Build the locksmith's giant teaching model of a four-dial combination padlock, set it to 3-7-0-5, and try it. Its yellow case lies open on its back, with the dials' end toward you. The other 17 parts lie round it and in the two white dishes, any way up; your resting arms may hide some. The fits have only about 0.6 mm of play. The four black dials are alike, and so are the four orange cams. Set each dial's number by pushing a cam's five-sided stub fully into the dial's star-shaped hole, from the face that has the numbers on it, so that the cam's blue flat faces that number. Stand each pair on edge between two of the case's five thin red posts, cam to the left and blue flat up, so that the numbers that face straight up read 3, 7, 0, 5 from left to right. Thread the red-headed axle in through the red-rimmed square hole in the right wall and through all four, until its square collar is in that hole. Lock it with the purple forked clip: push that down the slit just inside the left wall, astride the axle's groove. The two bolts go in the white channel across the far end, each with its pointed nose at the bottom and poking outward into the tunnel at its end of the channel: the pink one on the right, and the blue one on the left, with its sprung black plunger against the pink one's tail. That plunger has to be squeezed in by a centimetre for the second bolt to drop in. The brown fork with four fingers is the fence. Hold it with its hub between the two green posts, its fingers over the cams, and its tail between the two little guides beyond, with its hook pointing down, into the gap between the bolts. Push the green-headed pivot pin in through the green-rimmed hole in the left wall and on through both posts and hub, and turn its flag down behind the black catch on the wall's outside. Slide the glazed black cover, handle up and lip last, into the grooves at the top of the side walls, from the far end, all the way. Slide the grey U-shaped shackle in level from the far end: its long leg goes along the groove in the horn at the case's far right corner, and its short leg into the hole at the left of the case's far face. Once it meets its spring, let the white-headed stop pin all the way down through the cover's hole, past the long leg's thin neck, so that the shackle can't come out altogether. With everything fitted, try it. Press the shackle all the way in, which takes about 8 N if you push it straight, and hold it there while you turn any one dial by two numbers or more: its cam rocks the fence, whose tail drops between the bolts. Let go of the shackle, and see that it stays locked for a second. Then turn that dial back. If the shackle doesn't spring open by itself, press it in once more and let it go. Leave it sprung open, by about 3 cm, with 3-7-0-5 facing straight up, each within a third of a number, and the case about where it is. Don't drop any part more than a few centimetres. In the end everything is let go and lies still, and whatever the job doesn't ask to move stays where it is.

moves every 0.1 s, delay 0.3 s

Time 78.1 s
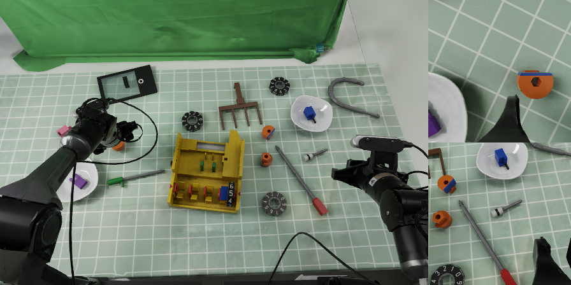C564 R580666322515575565599490490024 L429698347483594529590503544057

hold
hold
L498506502
L497513504
